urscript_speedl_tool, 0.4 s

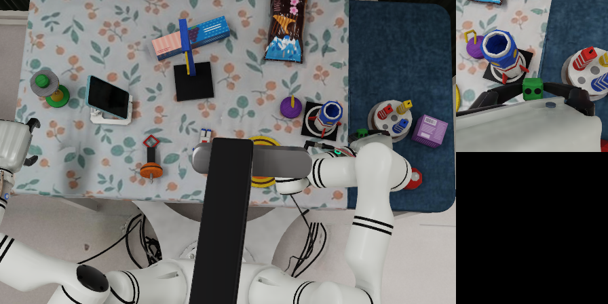R 324 1310 306, -13 80 59, 99 6 14, 23, tips -4 80 128, -2 126 135, -12 91 82, -30 90 78, -49 95 76. L -448 1265 277, 30 93 22, 11 -26 96, 65, tips 16 56 135, 17 137 143, 22 87 83, 39 88 76, 57 95 71. Camera 1449, 0 98 20, 100 0 0

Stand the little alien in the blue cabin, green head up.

speedl(in_tool([0.143, -0.045, 0.000, 0.52, 0.86, -0.44]), a=5) # right
rq_move(255) # right
set_thumb([0.000, 0.000, 0.000]) # right
set_index([0.000, 0.000, 0.000]) # right
set_middle([0.000, 0.000, 0.000]) # right
set_ring([0.000, 0.000, 0.000]) # right
set_little([0.000, 0.000, 0.000]) # right
speedl(in_tool([0.000, 0.000, 0.000, 0.00, 0.00, 0.00]), a=5) # left
rq_move(90) # left
set_thumb([0.000, 0.000, 0.000]) # left
set_index([0.000, 0.000, 0.000]) # left
set_middle([0.000, 0.000, 0.000]) # left
set_ring([0.000, 0.000, 0.000]) # left
set_little([0.000, 0.000, 0.000]) # left
